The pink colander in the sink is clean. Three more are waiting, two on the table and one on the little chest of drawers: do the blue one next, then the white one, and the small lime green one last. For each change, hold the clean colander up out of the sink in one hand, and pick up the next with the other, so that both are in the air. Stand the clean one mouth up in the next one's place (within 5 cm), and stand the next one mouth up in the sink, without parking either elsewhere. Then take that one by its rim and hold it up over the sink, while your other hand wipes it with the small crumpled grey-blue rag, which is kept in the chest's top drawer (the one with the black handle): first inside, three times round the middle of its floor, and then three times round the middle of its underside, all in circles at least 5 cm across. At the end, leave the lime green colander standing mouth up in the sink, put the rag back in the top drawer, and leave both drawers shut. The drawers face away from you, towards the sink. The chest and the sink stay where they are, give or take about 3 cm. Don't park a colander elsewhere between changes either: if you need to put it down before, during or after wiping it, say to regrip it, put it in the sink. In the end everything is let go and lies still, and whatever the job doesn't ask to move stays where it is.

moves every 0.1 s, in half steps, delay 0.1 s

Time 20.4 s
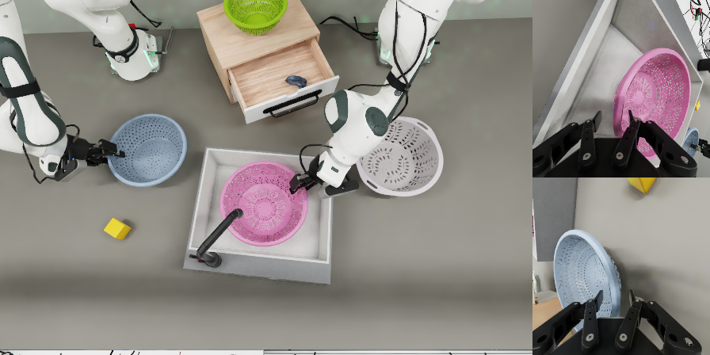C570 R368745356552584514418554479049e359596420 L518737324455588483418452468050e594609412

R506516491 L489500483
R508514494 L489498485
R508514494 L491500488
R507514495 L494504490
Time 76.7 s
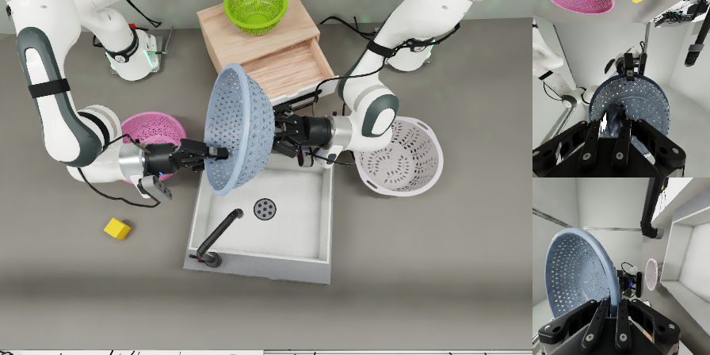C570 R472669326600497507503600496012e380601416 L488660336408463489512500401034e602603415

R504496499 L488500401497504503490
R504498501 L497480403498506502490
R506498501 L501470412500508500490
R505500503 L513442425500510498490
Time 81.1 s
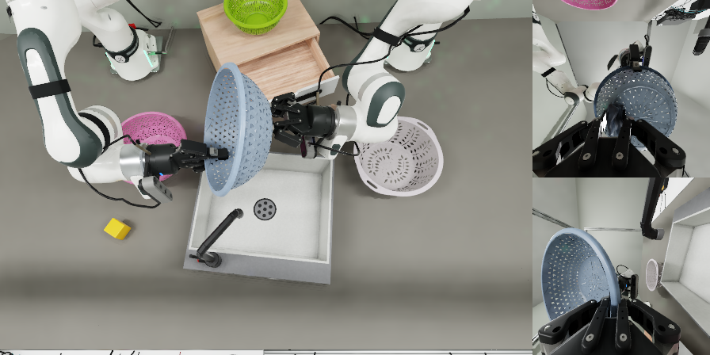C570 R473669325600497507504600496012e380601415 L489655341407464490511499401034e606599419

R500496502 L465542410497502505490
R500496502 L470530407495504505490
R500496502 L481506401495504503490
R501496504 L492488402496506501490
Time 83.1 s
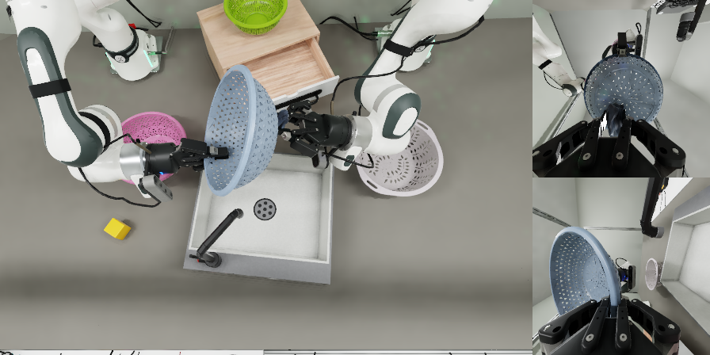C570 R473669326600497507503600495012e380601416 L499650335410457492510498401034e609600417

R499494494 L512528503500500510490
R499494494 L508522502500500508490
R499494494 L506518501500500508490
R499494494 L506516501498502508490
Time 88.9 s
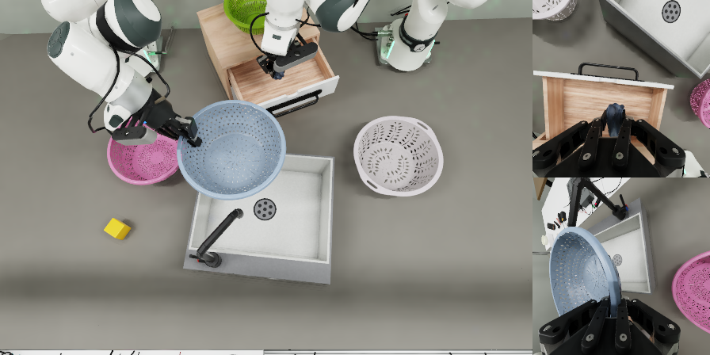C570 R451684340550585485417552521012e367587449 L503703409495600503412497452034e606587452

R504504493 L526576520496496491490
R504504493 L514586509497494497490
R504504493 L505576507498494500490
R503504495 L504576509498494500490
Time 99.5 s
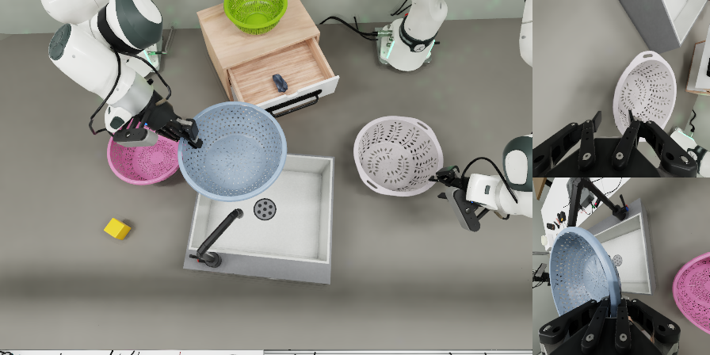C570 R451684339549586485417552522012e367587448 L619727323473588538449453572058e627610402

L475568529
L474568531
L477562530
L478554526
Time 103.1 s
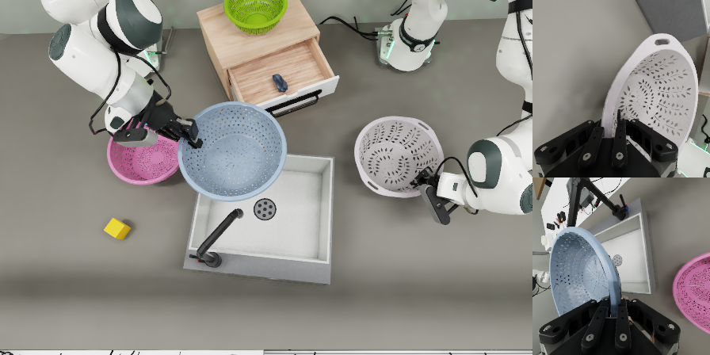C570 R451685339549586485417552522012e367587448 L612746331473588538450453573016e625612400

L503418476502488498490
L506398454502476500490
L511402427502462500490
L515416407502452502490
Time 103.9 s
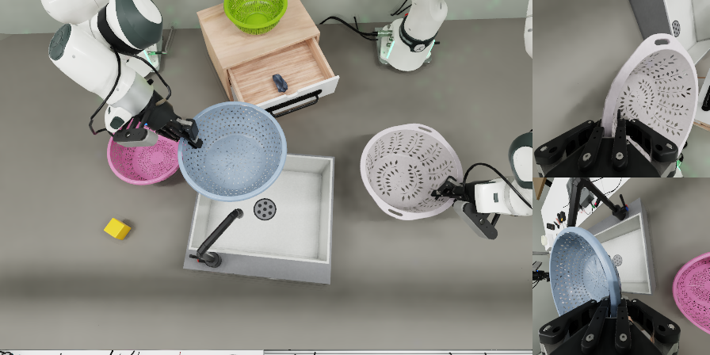C570 R451685339549586485417552522012e367587448 L616721313465590526427456552016e627609403

L502446382502444509490
L504442384502444509490
L505436386502444509490
L505432388502444509490
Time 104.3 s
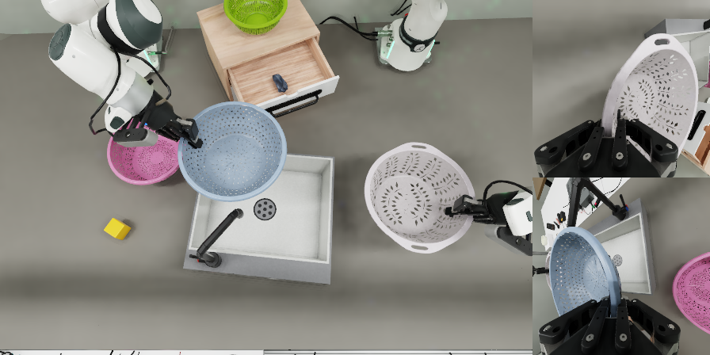C570 R451685339549586485417552522012e367587448 L617712300460590516416456532016e629611401

L506426393500446508490
L507424395500446508490
L504436409500454508490
L504448421500462510490
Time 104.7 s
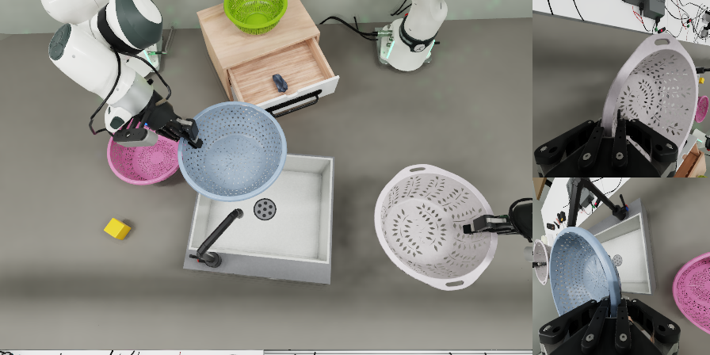C570 R451685339549586485417552522012e367587448 L619698284457590502410457504016e630613399

L498474444500476510490
L496496462500488508490
L495508476502494509490
L494512480502498509490
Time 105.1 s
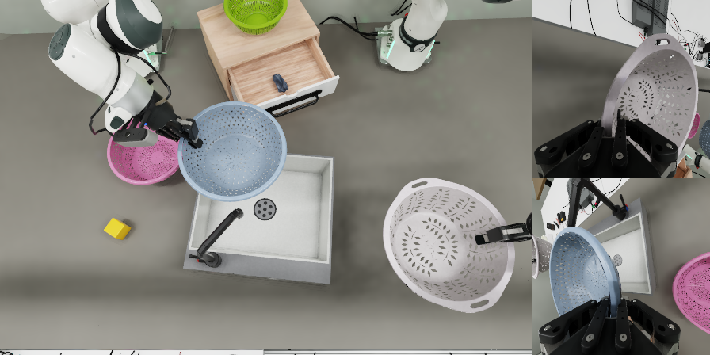C570 R451685339549586485417552522012e367587448 L620692278457590496410456493015e630614398

L494510482500498508490
L494508482500498508490
L497506485499498506490
L498504489
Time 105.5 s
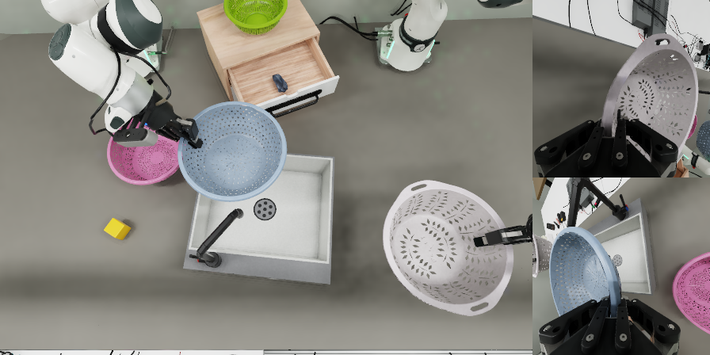C570 R451685339549586485417552522012e367587448 L620693277455589496411455492015e631616397

L499500494
hold
L500496502
L499498504
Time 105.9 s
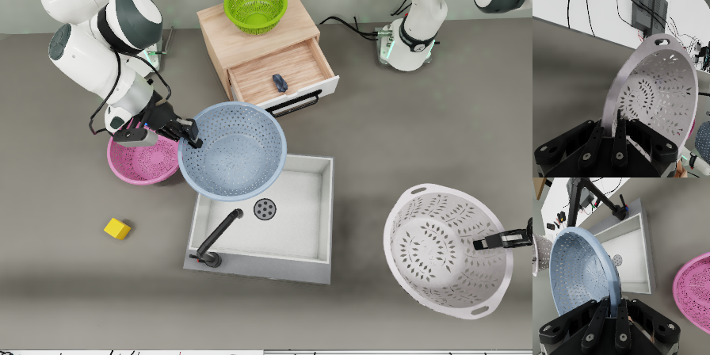C570 R451685339549586485417552522012e367587448 L620694275454588495412453491015e631617396

L499498504
L499500504
L499500504
L501500504
L501500504
L501500504
R524492501 L499500504
R549484503 L499500504
R575474503 L499500504
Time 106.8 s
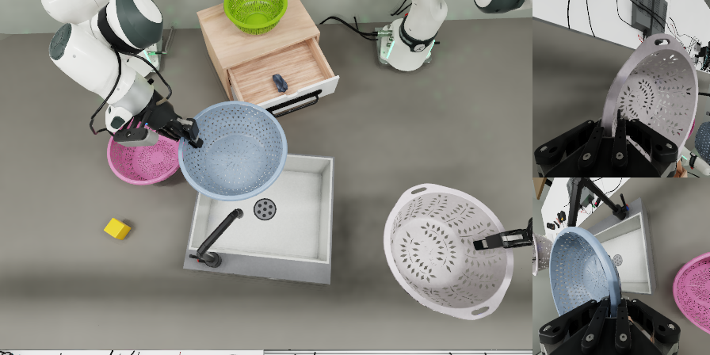C570 R452684339550586485417552521012e368587448 L620693275454588495412453491015e631617396

R593466497 L499500504
R601464490 L499500504
R580478483 L499500504
R579488477501502506490
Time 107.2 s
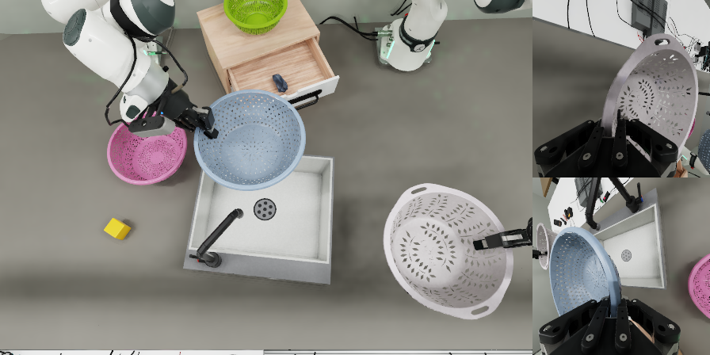C570 R464678343552584485418554520012e369587448 L620694275454588495412453492015e631617396

R582492473502502509490
R593492472502502509490
R580496473502504509490
R586498474502504509490
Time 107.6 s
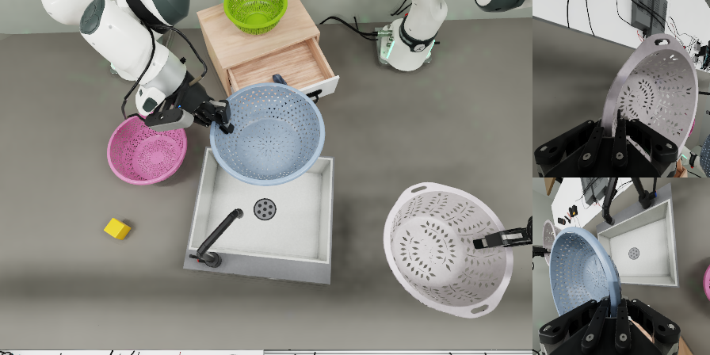C570 R474673344553584485418555519012e372588446 L620693276453588496412453492015e631617396

R589502477502504509490
R599500479502502509490
R585504478503502507490
R589514479503502507490
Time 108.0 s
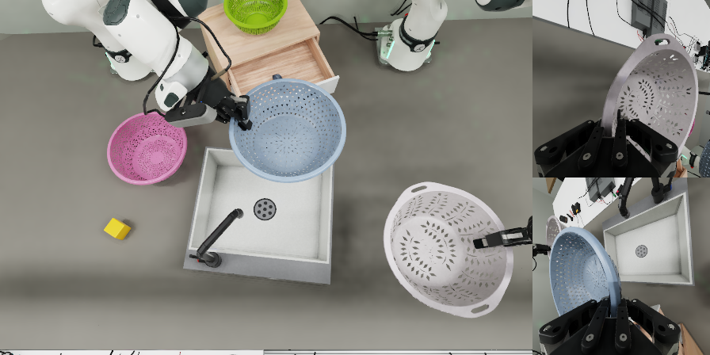C570 R486670344552584486418554518012e377589443 L620693276454588496412453492015e631617396

R591522480502504509490
R601528482502504509490
R588528481502504509490
R590538483503504507490
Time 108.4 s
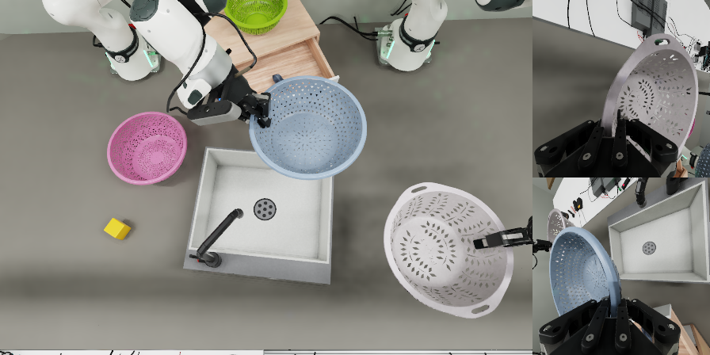C570 R496670345552584486417554518012e382591439 L620693276454588495412453492015e631617396

R590546483501504506490
R596554485501504506490
R584548482499504506490
R586554483499504506490
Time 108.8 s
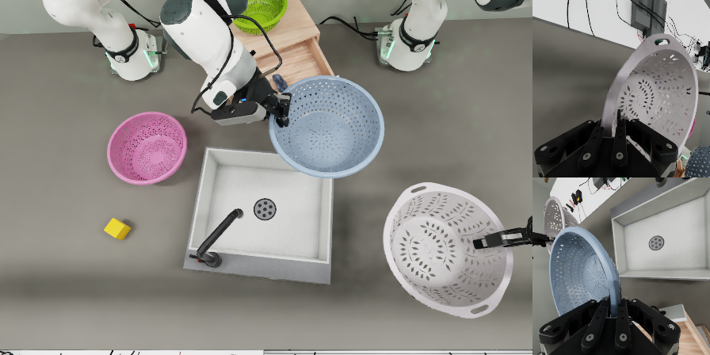C570 R508674348551585488417552517012e389595435 L619693276454588495412453492015e631617396

R586562483499506504490
R592568484499506504490
R578562483497506503490
R580568483497506503490
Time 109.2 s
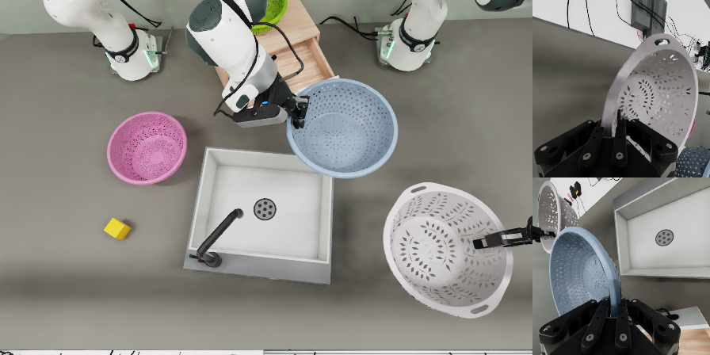C570 R518680350550586489416552517012e396599432 L619693276454588495412453492015e631617396

R579572485497504503490
R583578488497504503490
R573568486497506503490
R573574486500506502490
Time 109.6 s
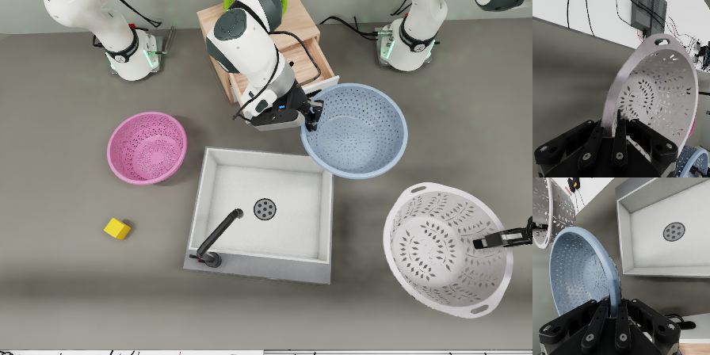C570 R527688352550586489416551516012e403604429 L619693276454588495412453492015e631617396

R574580488500506502490
R576588489
R567576486498506502490
R568580489498504502490
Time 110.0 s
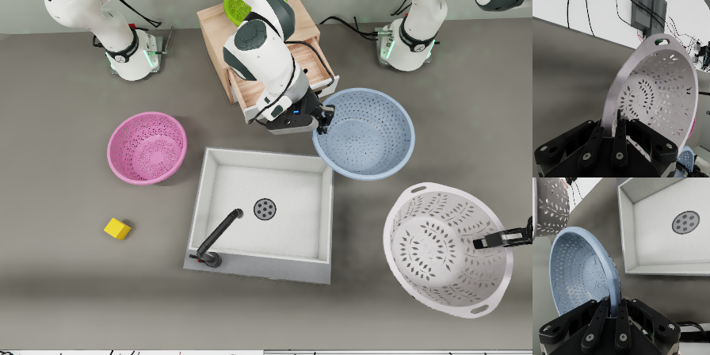C570 R535697354550586489415551517012e409609427 L619693276454588495412453492015e631617396

R570584489498504502490
R574590492497506503490
R566580490498506502490
R568584489498506502490
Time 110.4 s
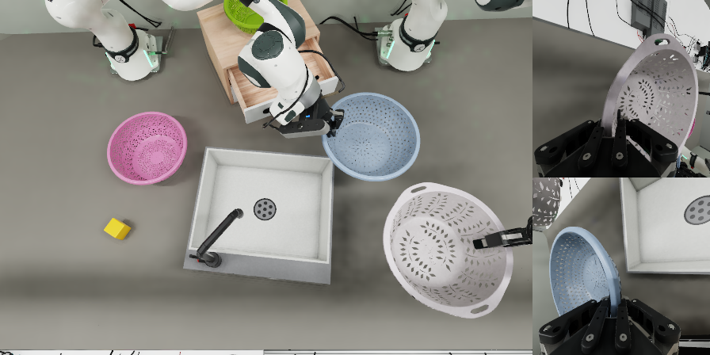C570 R543706356549586490415550516012e416616425 L619693276454588495412453492015e631617396

R568588489496506501490
R573592488496506501490
R563582486496506501490
R564586488496506501490
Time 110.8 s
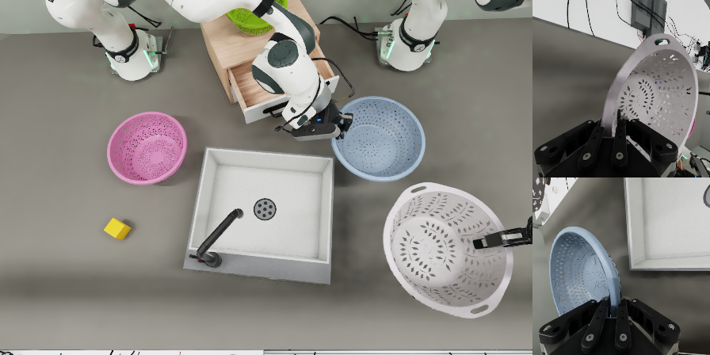C570 R550714359549586490415550516012e421623424 L619693276454588495412453492015e631617396

R566588488498506502490
R570594489498506502490
R560584487497506503490
R558592487497506503490
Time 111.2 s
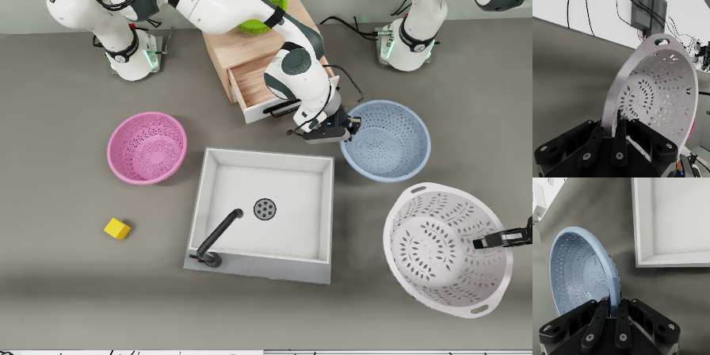C570 R559724361550586490415551515012e428634424 L619693276454588495412453492015e631617396

R556598486497506503490
R549590484497506503490
R539592480497506503490
R532592475497506503490
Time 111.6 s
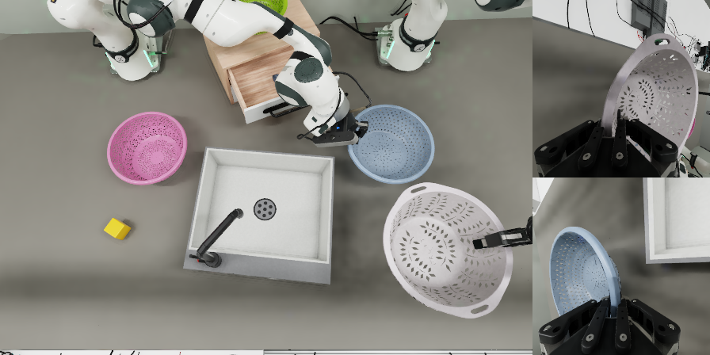C570 R566733363549586490415550514012e433647424 L619694276454588495412453492015e631617396

R523588472497508503490
R519584469498508502490
R512568472496508501490
R506550475496508501490
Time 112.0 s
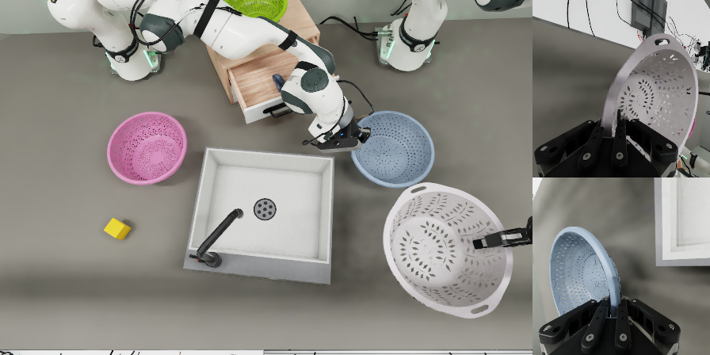C570 R570741362549587491415550514012e435659423 L619694276454588495412453492015e631617396

R499538477497508503490
R496528481497508503490
R494526480499508504490 L481504510
R492530482499508504490 L461510518500498500490
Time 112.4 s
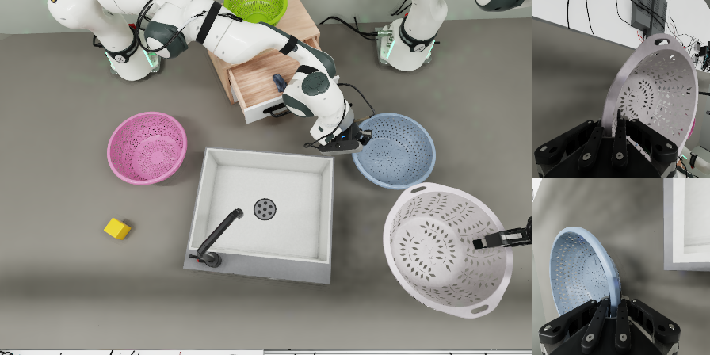C570 R571743362550586490415551514012e435665423 L619694276454588495412453492015e630617396

R494528482500508502540 L436518531500496500490
R498520483498506500540 L416520546502494500490
R499508487498504500540 L405516558502492500490
R502498492500502498534 L430504554502492500490
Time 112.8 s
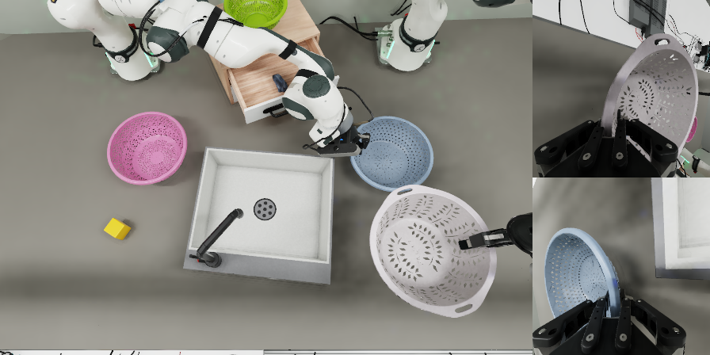C570 R570748360548587488414549516032e435668423 L611698276454589494412454492015e628615398

R502490498500500498520 L436502557502490502490
R502490500500500500507 L435502559502490502490
R501494504 L427508561502488502490
R499498506 L441504554504490501490
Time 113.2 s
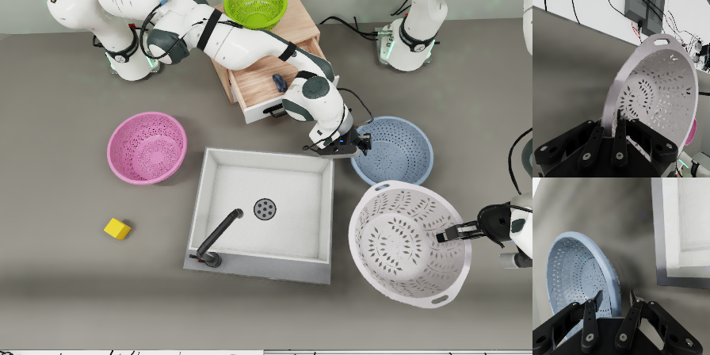C570 R570747359548587487415550516059e435670422 L601700281454589493412454489015e623610402

R499500506 L434506555504492501490
R499502506 L430506556502492500490
R499500506 L422510556502490500490
R499500504 L439504550502490500490
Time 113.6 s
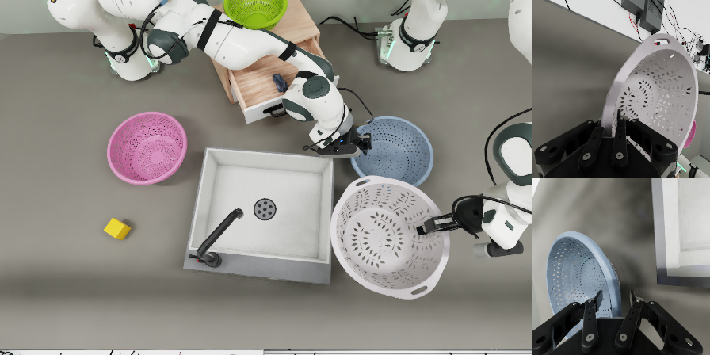C570 R570747359548587487415550516059e435670422 L590703286455589492412454487015e620606406

R493486505 L437504553502490500490
R485472505 L435504553500490502490
R476460507 L426506557500490502490
R476464507 L441502550500492500490
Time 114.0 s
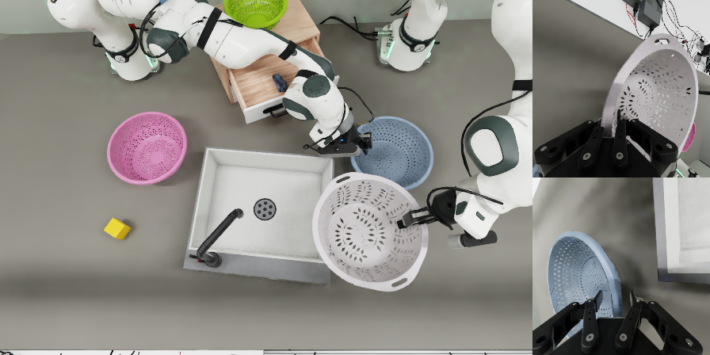C570 R570746359548587487415550516059e435669422 L582706290455589491413454484015e617604409

R464454512 L437500551502492500490
R455444517 L433500550502492500490
R447436519 L424502555500490500490
R450450520 L442500546500492500490
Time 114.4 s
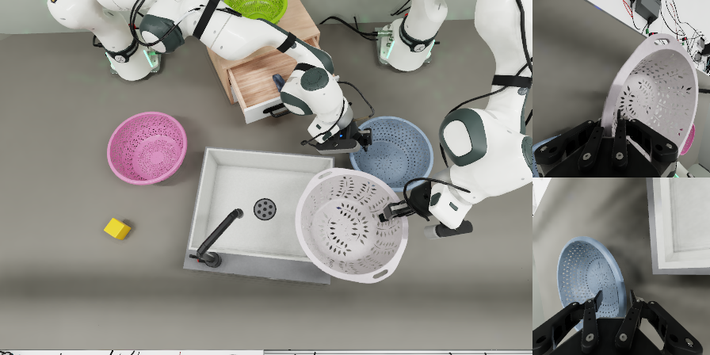C570 R569740359548586486415550517059e435659423 L571708295455589490413454482015e614602411

R442448528503492505506 L438500549500492500490
R437446535503490507506 L436498549502490502490
R433442540501486506505 L424500553500490502490
R443454534501488504500 L443496544500492500490
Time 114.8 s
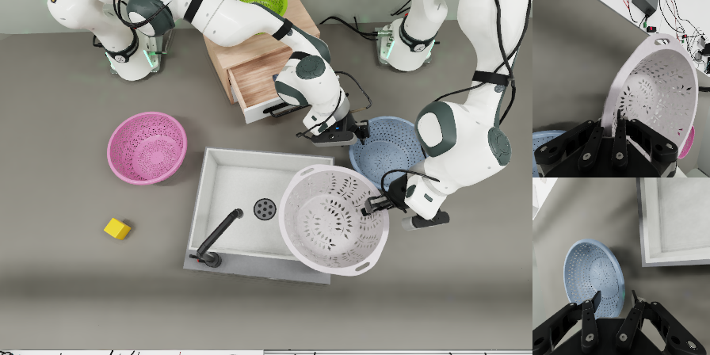C570 R563731361546588487414548516065e432644424 L559711300456589488414454479015e611601414

R436454545500484508500 L438496547500492500490
R428456553499480512500 L436494547502492500490
R420454564500474516500 L425496551500490500490
R430464554501478515500 L443494542500492500490
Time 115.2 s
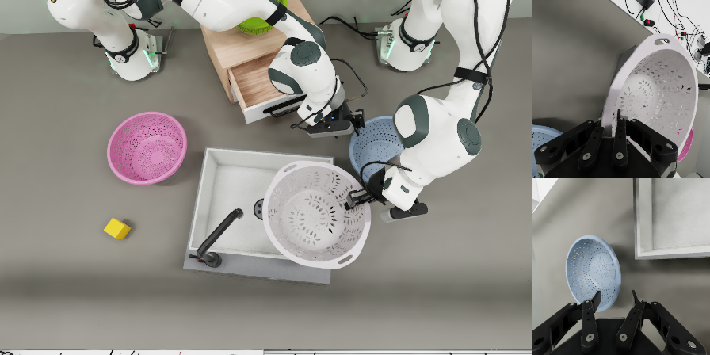C570 R557724366544589490411545511065e428633426 L549713305456589486414454476015e608601416

R428460557499478514500 L441494544500492500490
R425460561498476516500 L438494545500492500490
R419458568498472518500 L428494547500492500490
R432466556499476514500 L444492541500494498490
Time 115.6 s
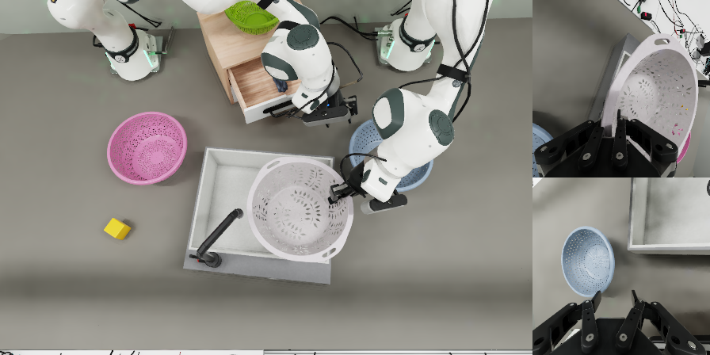C570 R550718374538592493407538503065e423623429 L538714310456589485415454474015e604601417

R431462558499476514500 L444498541500494498490
R427460559498474516500 L446506537500494498490
R419458566498472518500 L442514538499494496490
R435464553497476514500 L456512531499496496490
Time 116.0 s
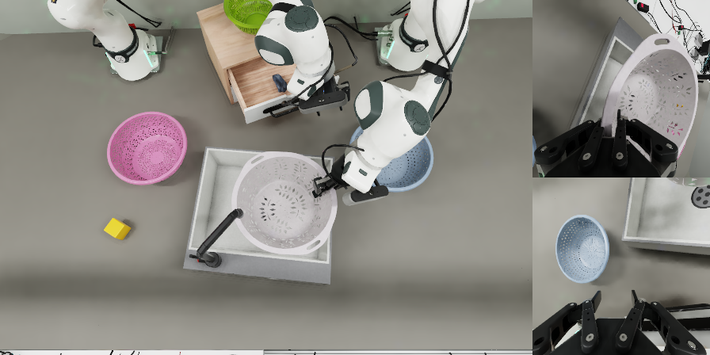C570 R542713381530595496405530493065e419615432 L528715315456588484416453471015e601601418

R432464556497476514500 L459526526
R427464559499474514500 L465536519
R421462566498470516500 L465548517499496496490
R435468553499476512500 L475538513
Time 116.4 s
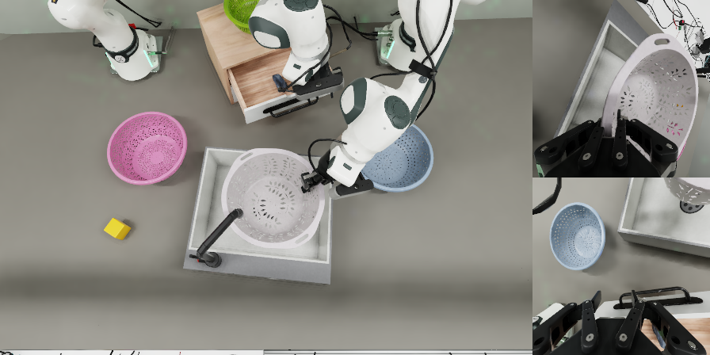C570 R535708389523597498404522484065e414609435 L521718319456588484417453470015e598602419

R432466554499474512500 L475540513
R426466557499472514500 L475540511
R418466563498470516500 L473544510
R433472552499476512500 L476534507
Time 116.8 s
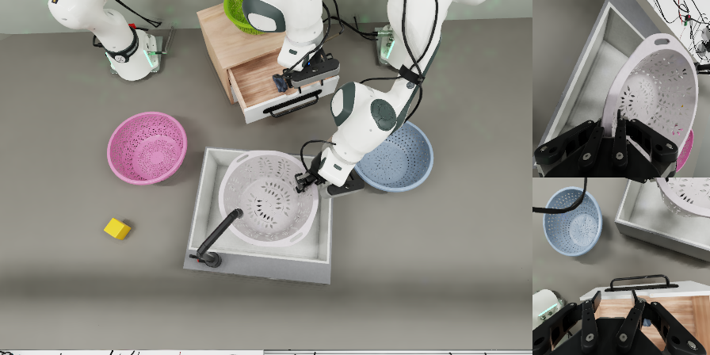C570 R527703396515599500405514474065e409604439 L518725321458589483416454470015e595605416

R430474556499476512500 L479534503
R424476556499472514500 L482532500
R414478563498470516500 L480534498
R414478563499470514500 L480542496
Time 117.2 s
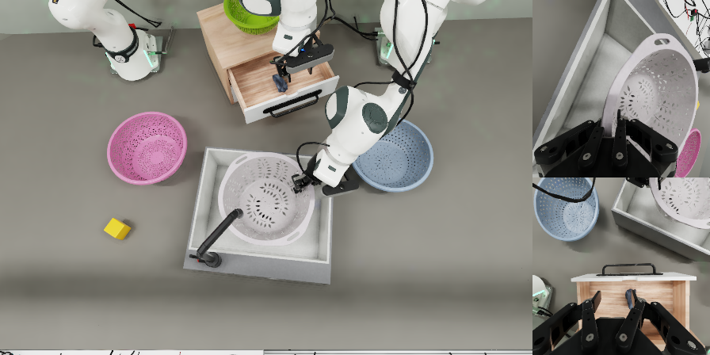C570 R518699403507600500407506464065e404600442 L517731322459590483416455469015e593607414

R416476561499470514500 L483548494
R436482545500478508500 L483550492
R456490529501484504500 L486550491
R474496515500488500500 L488532491
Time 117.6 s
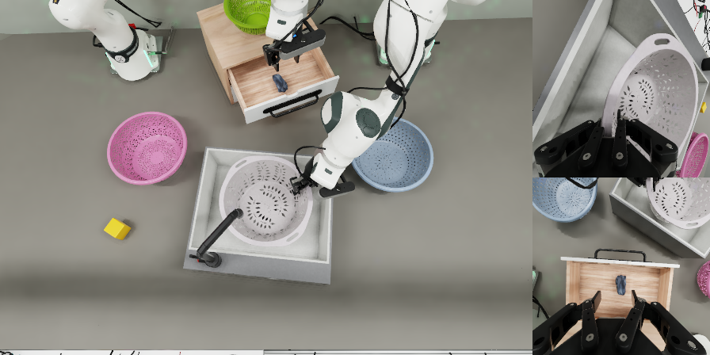C570 R509696410499600500410499456065e399596445 L516739323460590483416456468015e591611412

R482500508500490498500 L488514489
R486502507500490498500 L488502491
R488500508500490498500 L491500496
R490498506501492496500 L491502496
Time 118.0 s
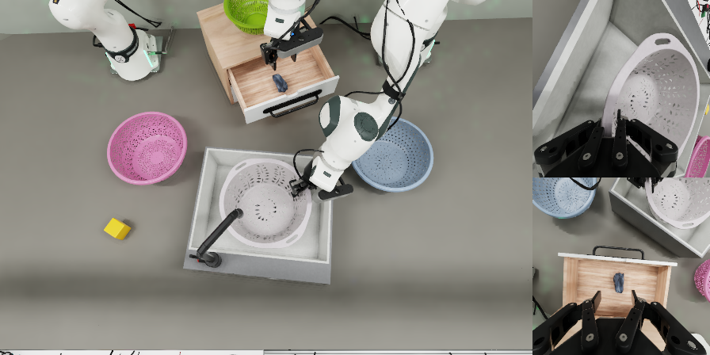C570 R507697411498600500411498454065e398595446 L516742322459590482416456468016e591613410

R495496505 L491502496
R497496503 L491502496500504502540
L494502499500504502540
L496502499500502500540
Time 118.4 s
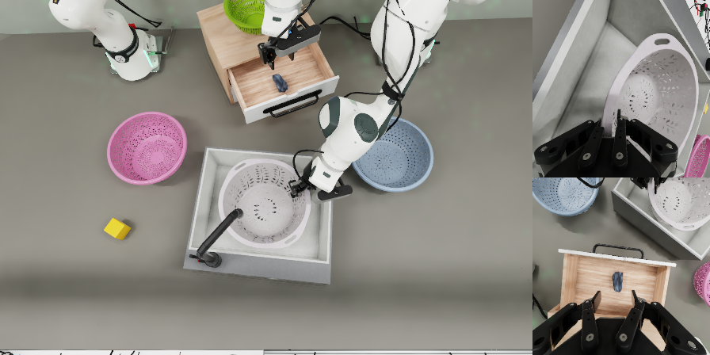C570 R506696411499600499413499451065e396594446 L515742322458589482416455469020e591613409

R504502501 L500502502500500500533
R506502501 L500500502500500500519
R506502501 L502498502500500500506
R506502501
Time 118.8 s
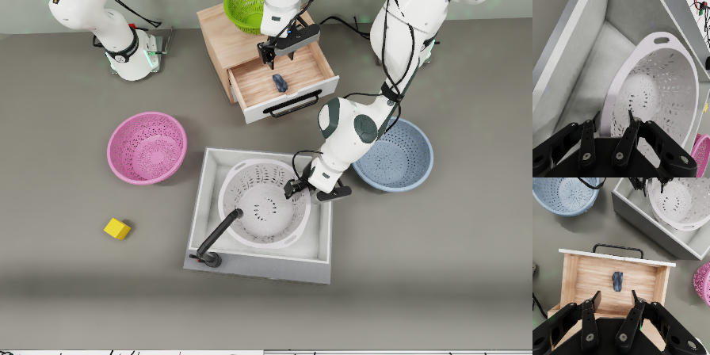C570 R506696411500600499413499451065e395594447 L514742322458589483416454470058e591614409

R505502503
R505502503
R505502503
R506502501
R504502501
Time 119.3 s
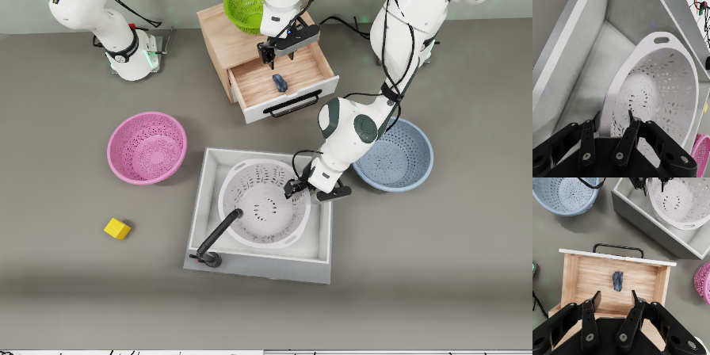C570 R506696412500600500413500451065e395594447 L514742322458589483416454470058e591614409

R504502499
R504502499 L511476505
R504502499 L523454509
R504502499 L533432516
R504502499 L540424523
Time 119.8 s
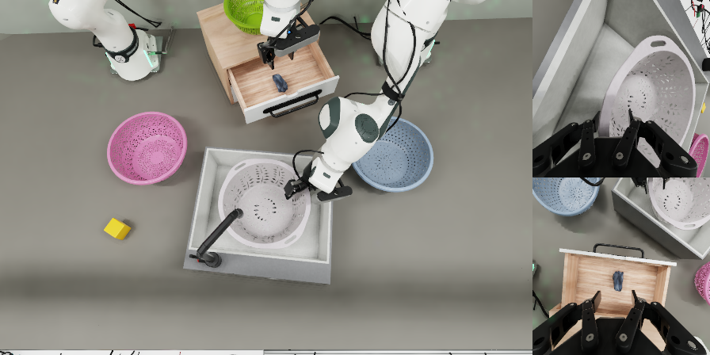C570 R506696412500600500413500451065e395594447 L515740320457589482417454470058e592612410

R504502499 L544428533
R504502499 L545438535
L540458532505500495500
L537470529505500495500
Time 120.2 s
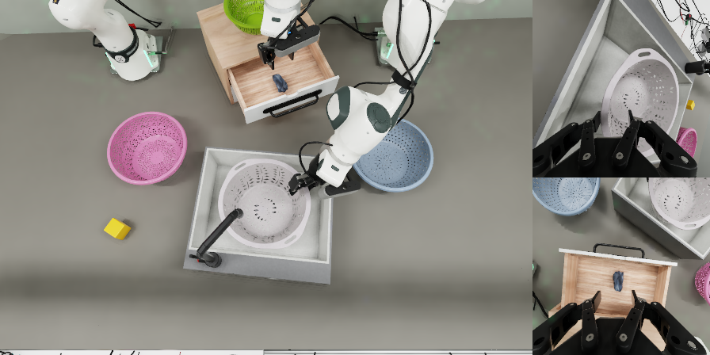C570 R506696412500600500413500451065e396594446 L518729321456588481417452470058e595607414

L531476526503500495500
L528480523
L528480523
L528480523503500495500
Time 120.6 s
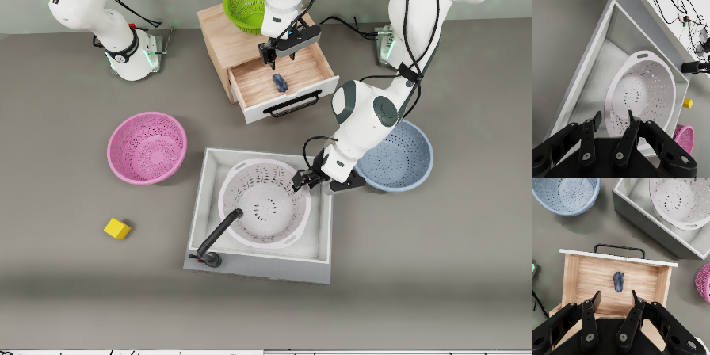C570 R506696412500600500413500451065e396595446 L520726322456588481417452470058e597604417

L528478523505500495500
L528478521505500495500
L526482520503500495500
L525488518
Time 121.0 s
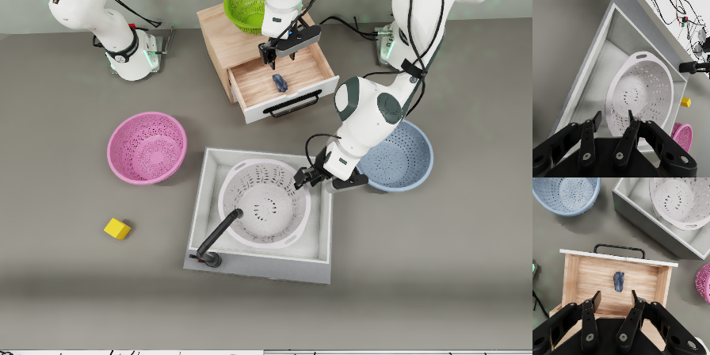C570 R506696412500600500413500451065e396595446 L521723323456588482417452470058e598602418

L522494519503500495500
L521496517503500495500
L519498517503500495500
L518496512
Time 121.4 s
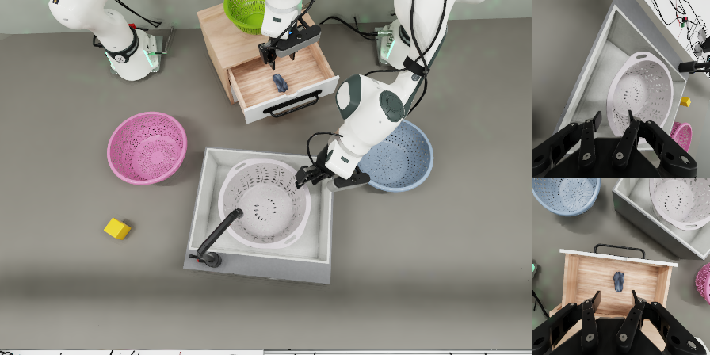C570 R506696412500600500413500451065e396595446 L522723324456588482417453470058e599601419

L512496509
L505496507
L499498504
L496502501
